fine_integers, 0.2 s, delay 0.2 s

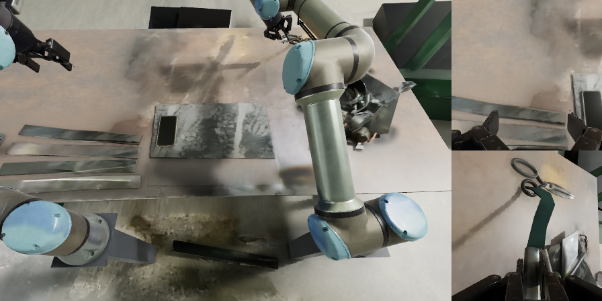R 834 -309 141, 9 -62 -78, -4 -78 62, 22. L 410 468 328, 31 1 -95, 1 -100 0, 87. Camera -114 0 749, 50 -2 -87, -3 -100 1
83398,-30918,14097,24688,-56,1311,2156,41019,46802,32809,-30968,-109,-4924,8691

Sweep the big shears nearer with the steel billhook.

82644,-28243,14336,24742,284,1305,0,41012,46796,32819,-30954,-106,-4927,8732
